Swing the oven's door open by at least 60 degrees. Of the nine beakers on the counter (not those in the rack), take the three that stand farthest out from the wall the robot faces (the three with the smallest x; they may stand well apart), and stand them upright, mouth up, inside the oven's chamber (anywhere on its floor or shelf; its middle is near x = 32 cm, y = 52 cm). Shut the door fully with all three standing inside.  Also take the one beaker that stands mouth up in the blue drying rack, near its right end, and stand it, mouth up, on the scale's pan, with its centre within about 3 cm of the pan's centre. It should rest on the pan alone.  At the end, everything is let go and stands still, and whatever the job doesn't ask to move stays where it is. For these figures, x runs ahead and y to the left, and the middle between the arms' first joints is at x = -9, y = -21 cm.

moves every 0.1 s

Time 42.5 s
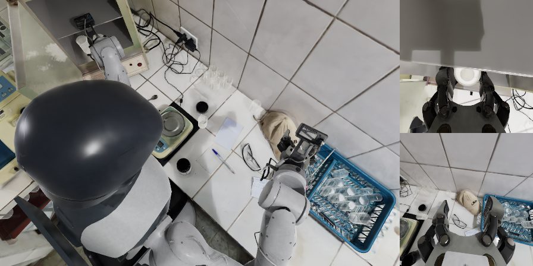C570 R580664304546537581587499451083e545688194 L386693431454555570583499555049e427713330

L492502515498499498490
L492503514
L491502513e509489509
L493501511e513487507
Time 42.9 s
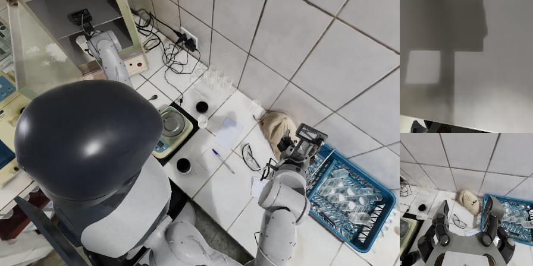C570 R580664304546537581587499451083e545688194 L382694436454556569583499556049e430709334

L497502508
L497501506
L497503505
L497504505e508493502
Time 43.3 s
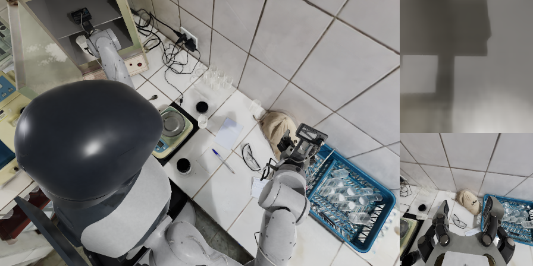C570 R580664304546537581587499451083e545688194 L381695438455556569583499556049e432707335

L497506505e509493501
L499506504
L499504502
hold
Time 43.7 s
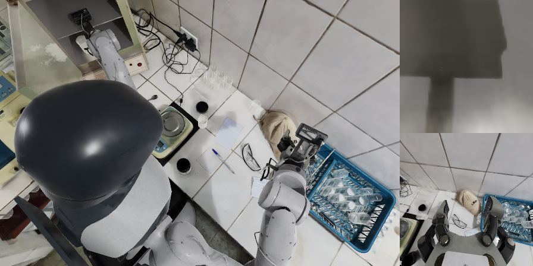C570 R580664304546537581587499451083e545688194 L380697439454556569583499556049e434706335

hold
hold
L500500501499500499514
L500500501499500499511
L500499501500500500508
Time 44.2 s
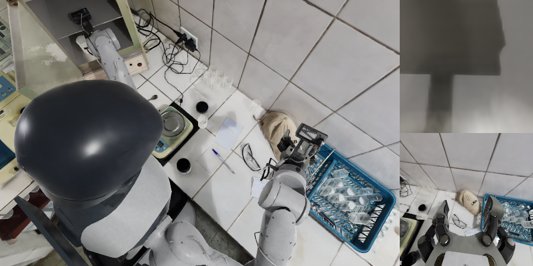C570 R580664304546537581587499451083e545688194 L380697439455557569583498556059e434705335

hold
hold
hold
L506499490501500501500
L513498480503500502500
